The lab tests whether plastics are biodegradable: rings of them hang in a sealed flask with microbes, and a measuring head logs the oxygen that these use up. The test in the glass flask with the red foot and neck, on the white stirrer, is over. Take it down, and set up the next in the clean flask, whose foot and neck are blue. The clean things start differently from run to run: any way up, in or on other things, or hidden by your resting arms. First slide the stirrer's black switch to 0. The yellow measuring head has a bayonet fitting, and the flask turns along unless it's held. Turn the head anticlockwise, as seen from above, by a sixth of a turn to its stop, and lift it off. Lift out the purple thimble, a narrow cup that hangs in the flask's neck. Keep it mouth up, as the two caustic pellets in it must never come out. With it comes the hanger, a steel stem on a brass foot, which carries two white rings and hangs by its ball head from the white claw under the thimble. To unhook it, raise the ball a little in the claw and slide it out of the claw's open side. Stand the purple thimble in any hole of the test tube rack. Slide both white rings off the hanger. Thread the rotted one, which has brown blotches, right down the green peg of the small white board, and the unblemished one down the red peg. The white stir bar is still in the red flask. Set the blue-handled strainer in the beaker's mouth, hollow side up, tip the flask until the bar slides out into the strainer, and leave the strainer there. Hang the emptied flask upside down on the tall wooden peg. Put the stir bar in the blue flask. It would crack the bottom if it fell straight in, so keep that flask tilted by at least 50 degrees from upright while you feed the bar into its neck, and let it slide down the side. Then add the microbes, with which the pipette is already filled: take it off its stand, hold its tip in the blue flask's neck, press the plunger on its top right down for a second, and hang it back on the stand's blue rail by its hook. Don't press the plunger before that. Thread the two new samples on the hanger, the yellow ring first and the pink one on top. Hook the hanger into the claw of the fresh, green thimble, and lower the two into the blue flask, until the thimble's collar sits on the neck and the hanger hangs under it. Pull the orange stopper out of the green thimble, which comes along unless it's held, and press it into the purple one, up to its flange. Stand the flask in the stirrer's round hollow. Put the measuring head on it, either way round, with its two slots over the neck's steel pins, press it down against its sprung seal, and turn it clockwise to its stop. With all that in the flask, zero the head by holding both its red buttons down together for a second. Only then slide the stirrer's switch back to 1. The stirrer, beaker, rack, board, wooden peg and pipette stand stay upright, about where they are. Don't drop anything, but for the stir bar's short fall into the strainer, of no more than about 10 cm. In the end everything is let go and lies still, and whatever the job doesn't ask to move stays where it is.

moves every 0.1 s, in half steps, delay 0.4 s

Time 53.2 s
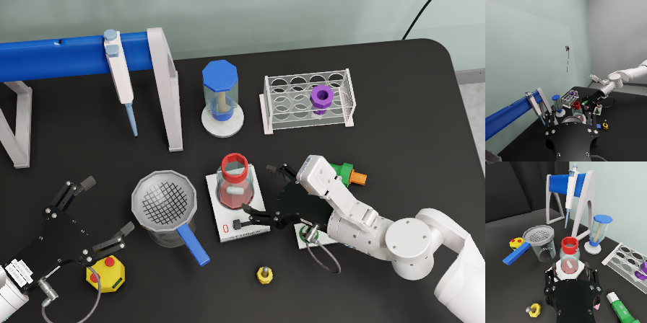C566 R505725336421537549552500585071e611677247 L459678313571502570570501429070e372650204

L511518489451486438500
L511516489451486436500
L511514489453486438500
L511512489455486438500
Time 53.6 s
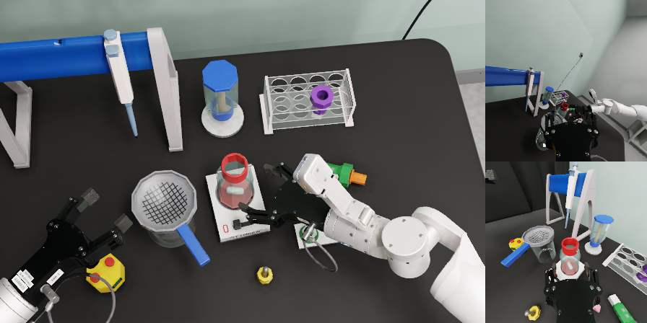C566 R505725336421537549552500585071e610677248 L459680313563500578565445447070e372651203

L511508491455486440500
L509506493466490455500
L508500495479494468500e503516492
L504498496489496483500e503514492
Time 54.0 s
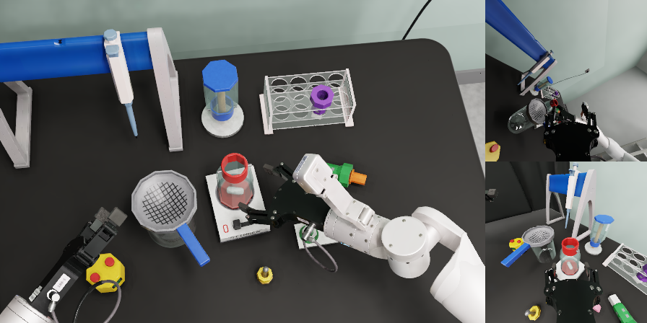C566 R505725336421537549552500585071e610677248 L459684312553501585534408480070e372653203

L504500496497500494500
L502502498
L502500498
hold
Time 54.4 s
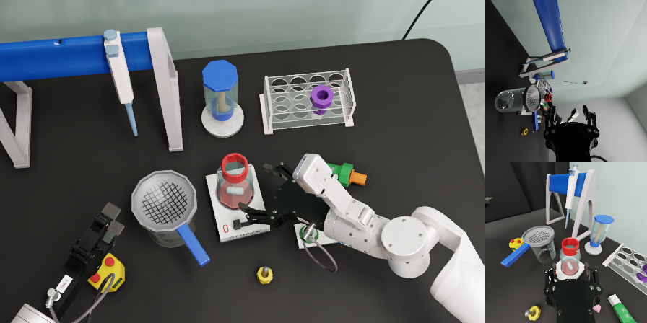C566 R505725336421537549552500585071e610677248 L460684311548505587511401500070e372654203

hold
hold
R487506509
R477512516
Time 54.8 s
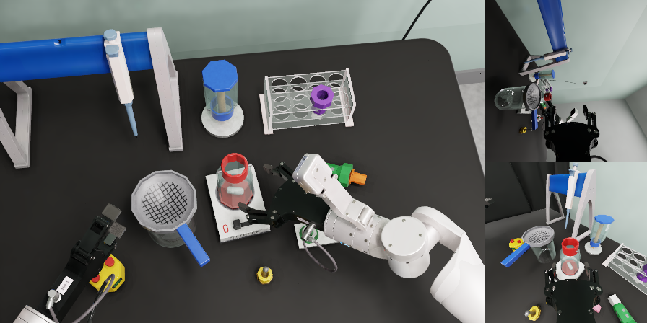C566 R505725336421537549552500585071e609678248 L460685311549505587510401500070e372655202

R464518523
R458522527
R464518523
R477512516
R491508509
R496504502
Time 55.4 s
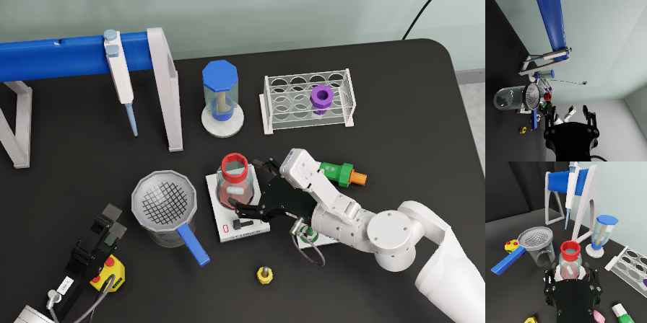C566 R499728340421537549552500585071e605680251 L460685311549505587510401500070e372655202

hold
hold
hold
R502500500500500502475
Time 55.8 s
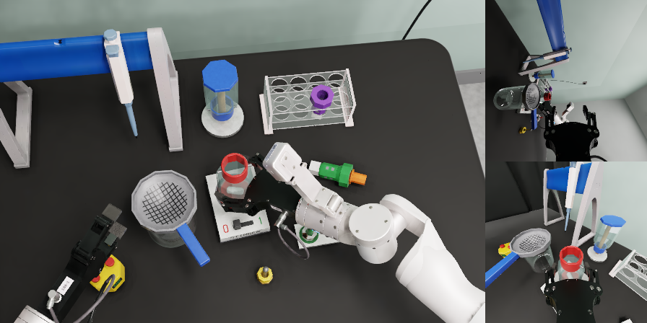C566 R495730342421537549553500585071e601682254 L460685311549505587510401500070e372655202

R502500500500500502474
R500502498500500500483
R500502500500500500488
R500502500500500500488
R500502500500500500488
